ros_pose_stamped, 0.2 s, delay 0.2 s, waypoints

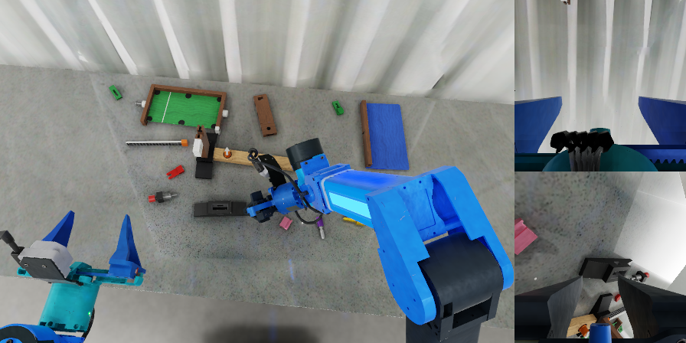R 337 12 54, -3 67 -74, -44 66 61, 41. L 246 236 276, 99 -5 -9, 4 100 -5, 84. Camera 138 -2 750, 38 2 -92, 4 -100 0
right_pose: {position: {x: 0.3367, y: 0.0125, z: 0.0539}, orientation: {x: -0.214, y: 0.907, z: 0.355, w: 0.069}}
right_gripper: {position: 0.0412}
left_pose: {position: {x: 0.2457, y: 0.2361, z: 0.2759}, orientation: {x: -0.002, y: 0.739, z: -0.033, w: 0.673}}
left_gripper: {position: 0.0838}

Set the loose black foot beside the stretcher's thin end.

right_pose: {position: {x: 0.3455, y: 0.0361, z: 0.0475}, orientation: {x: -0.544, y: 0.698, z: 0.381, w: 0.266}}
right_gripper: {position: 0.0422}
left_pose: {position: {x: 0.2457, y: 0.2361, z: 0.2761}, orientation: {x: -0.002, y: 0.739, z: -0.033, w: 0.673}}
